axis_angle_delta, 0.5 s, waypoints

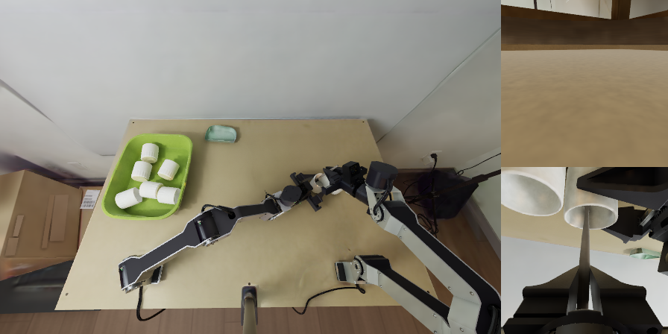R 324 -279 128, 75 35 -56, -44 90 -4, 10. L 309 -283 46, 48 -87 -9, 87 48 0, 61. Camera 40 3 702, 46 -1 -89, -1 -100 1

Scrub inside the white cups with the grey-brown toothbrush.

right position: -1.8 1.0 0.1; rotation: 0.42 0.90 0.03 10.7; gripper: 0.0
left position: -0.2 -0.1 -0.1; rotation: 0.52 -0.12 -0.85 0.5; gripper: 2.0
